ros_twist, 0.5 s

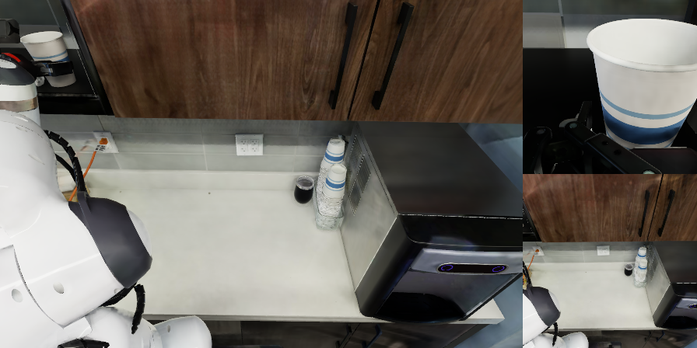R 588 316 703, 96 -5 -27, -5 -100 1, 89. Camera -150 -208 1004, 73 -2 -68, -1 -100 2

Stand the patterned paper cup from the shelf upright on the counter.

twist: {linear: {x: 0.003, y: 0.000, z: -0.002}, angular: {x: 0.00, y: 0.00, z: 0.00}}
gripper: {position: 0.089}
